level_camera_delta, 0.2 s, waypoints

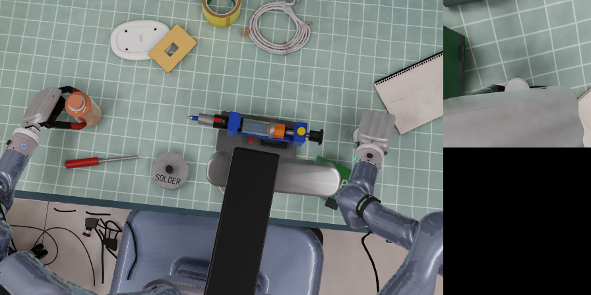R 348 1352 279, -17 98 8, 33 -2 94, 38, tips -13 66 147, -28 118 144, -27 76 81, -46 82 80, -64 89 75. L -346 1311 335, 91 41 10, -11 0 99, 62, tips 14 53 146, 28 131 144, 26 80 79, 43 82 74, 61 89 69. Camera 1386, 0 98 18, 100 0 0

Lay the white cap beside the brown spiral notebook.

R500516499500500500462t500499500l500500500 L500500500500500500456t500500500i500499500
